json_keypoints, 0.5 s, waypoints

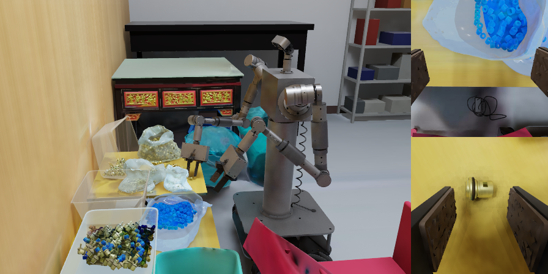R 441 -19 33, 19 36 -91, 88 -47 0, 37. L 372 454 210, 58 3 -81, 3 -100 -1, 78. Camera 552 1775 902, -10 -93 -34, -99 10 0
{"right": {"points": [417.6, -62.1, 142.5, 415.8, -5.7, 32.9, 466.2, -32.6, 33.0]}, "left": {"points": [302.1, 451.1, 307.9, 373.4, 405.3, 209.8, 370.2, 503.3, 210.8]}}

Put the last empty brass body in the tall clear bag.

{"right": {"points": [418.5, -56.6, 129.7, 417.2, -0.6, 19.9, 467.1, -27.0, 20.4]}, "left": {"points": [301.8, 451.1, 307.7, 373.3, 405.3, 209.7, 370.0, 503.2, 210.6]}}
